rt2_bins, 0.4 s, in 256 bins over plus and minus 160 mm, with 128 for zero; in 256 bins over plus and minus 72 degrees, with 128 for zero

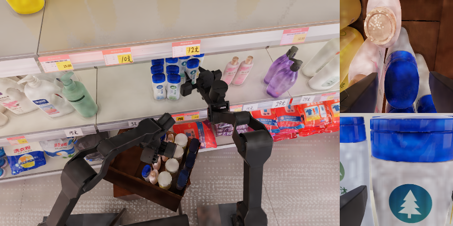R 596 -197 102, 92 39 -2, 39 -92 -1, 64. L 314 -15 -77, 3 -1 -100, 39 92 0, 37. Camera 56 -58 781, 45 -3 -89, -6 -100 1

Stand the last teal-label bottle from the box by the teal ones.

0 119 125 129 128 128 128 63 128 128 120 128 128 128 144
